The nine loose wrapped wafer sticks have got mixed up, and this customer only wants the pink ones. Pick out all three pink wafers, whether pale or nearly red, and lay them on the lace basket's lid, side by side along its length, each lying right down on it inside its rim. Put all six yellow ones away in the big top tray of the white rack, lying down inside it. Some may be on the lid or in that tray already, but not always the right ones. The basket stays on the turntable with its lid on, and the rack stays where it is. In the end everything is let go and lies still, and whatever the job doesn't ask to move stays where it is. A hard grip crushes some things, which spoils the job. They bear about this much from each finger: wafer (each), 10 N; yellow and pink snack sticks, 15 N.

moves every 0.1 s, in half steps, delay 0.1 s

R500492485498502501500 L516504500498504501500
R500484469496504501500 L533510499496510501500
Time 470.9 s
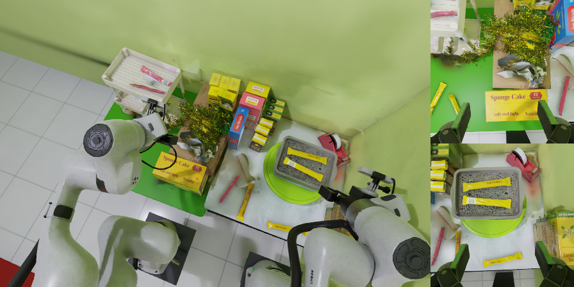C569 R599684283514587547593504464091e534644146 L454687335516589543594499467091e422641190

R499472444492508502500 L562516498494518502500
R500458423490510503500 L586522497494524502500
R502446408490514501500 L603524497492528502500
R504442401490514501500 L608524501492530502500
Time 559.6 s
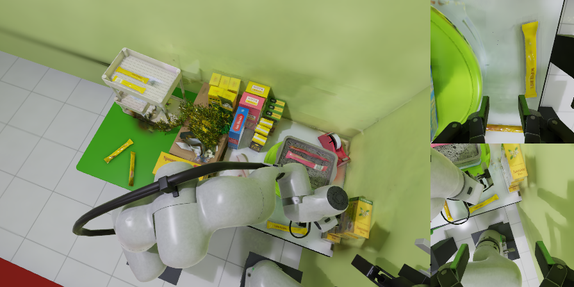C569 R598657230515596522582501443091e519656144 L584751272498600498475498403044e481629264

L504574441505494496500
L511558456505496495500
L513550463505496495500
L515542471505498495500
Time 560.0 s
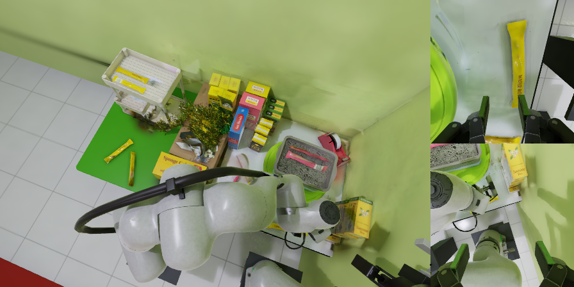C569 R598657230515596522582501443091e519656144 L581760263497600498478498402044e484630263

L515540473505498495500
L516536475503498495500
L517530479
L518526483
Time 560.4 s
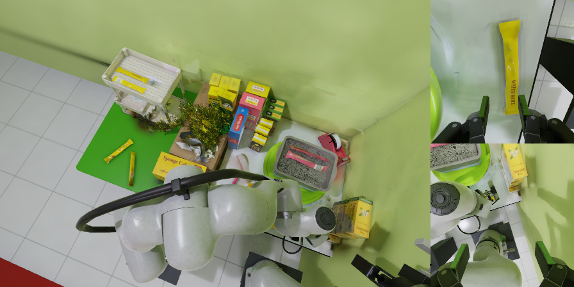C569 R598657230515596522582501443091e519656144 L580765260498600498480498402044e485631262

L519524485505500496500
L519524485505500496500
L520524482505500495500
L520524482505500495500
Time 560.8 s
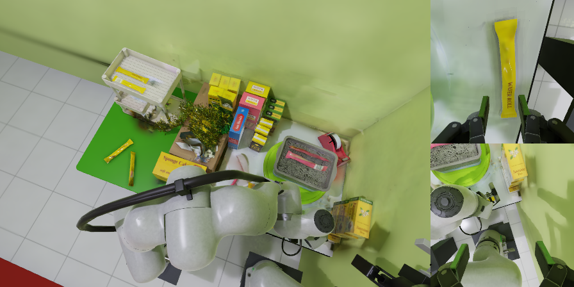C569 R598657230515596522582501443091e519656144 L580767258497600498481498402044e486632262

L519522485505500495500
L520518488
L521512492
L521510494
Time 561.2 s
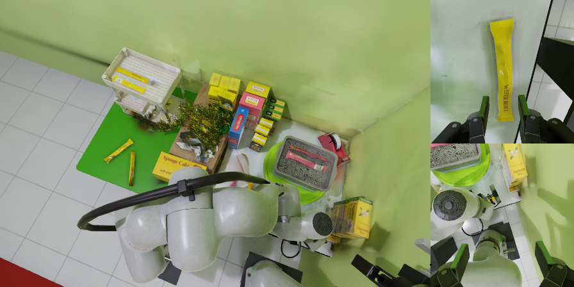C569 R598657230515596522582501443091e519656144 L580769256498600499481498402044e487633262

L522508496
L521508494
L519508493
L515506494
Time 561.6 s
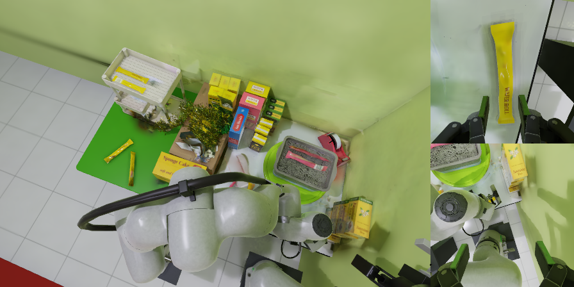C569 R598657230515596522582501443091e519656144 L581770256499600500481500402044e488633262

L512504499
L511500503
L507498504
L505498503
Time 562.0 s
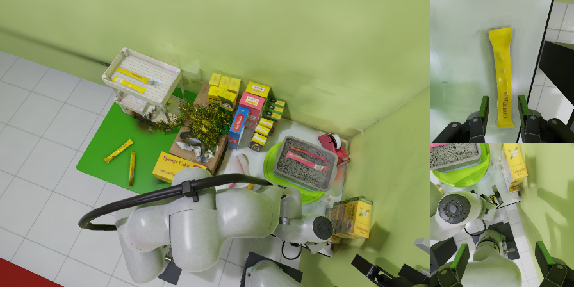C569 R598657230515596522582501443091e519656144 L582770256500600501481501402044e489634262

hold
hold
L496500499
L496500499
L496500499
L496500499
L496498499
L496498499
L496498499
L496498499
L496498499
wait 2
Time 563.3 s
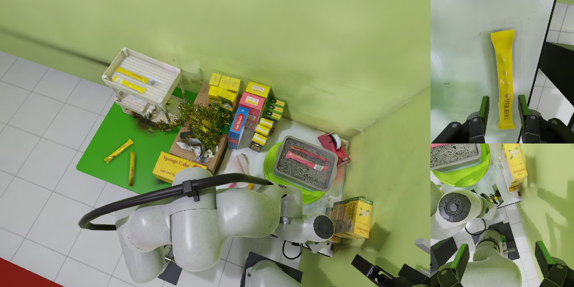C569 R598657230515596522582501443091e519656144 L583770256500600501481501402044e489634262

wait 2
L501510498
L503522497
L505532496
L507540496
L512542497
L516538500
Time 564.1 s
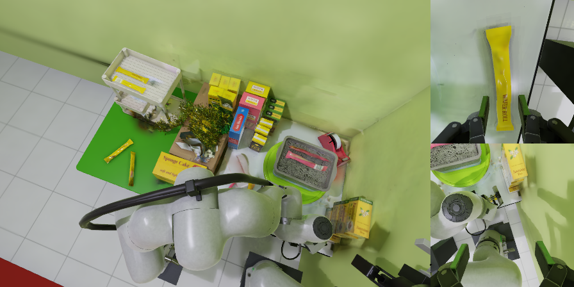C569 R598657230515596522582501443091e519656144 L581773255498600501480500402044e490635262

L519534501
L519532503
L519526503
L518526503
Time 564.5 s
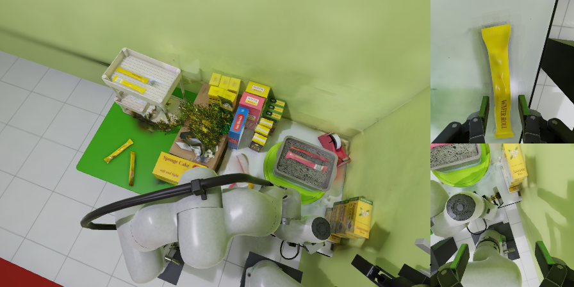C569 R598657230515596522582501443091e519656144 L581777255497600500479500402044e492637263

L518526503
L518524503
L518520503
L519518503
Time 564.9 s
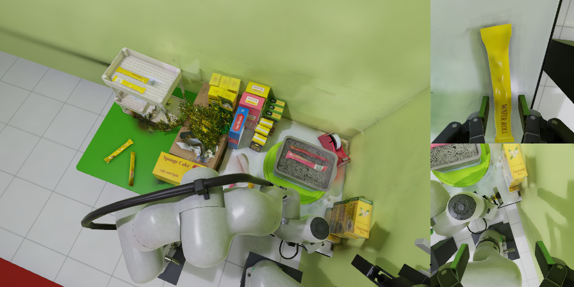C569 R598657230515596522582501443091e519656144 L581779255497600500479500402044e493638263

L519514503
L519512503
L517510502
L517510502
